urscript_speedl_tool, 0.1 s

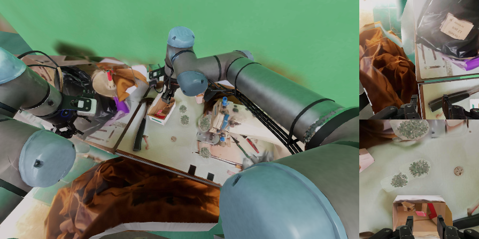R -45 595 466, -17 98 7, -42 -1 -91, 39. L -318 493 270, -1 99 17, 42 -15 90, 40. Camera 756, 0 86 51, 100 0 0

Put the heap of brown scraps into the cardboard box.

speedl(in_tool([0.000, 0.000, 0.000, 0.00, 0.00, 0.00]), a=5) # right
rq_move(141) # right
speedl(in_tool([0.000, 0.000, 0.000, 0.00, 0.00, 0.00]), a=5) # left
rq_move(141) # left
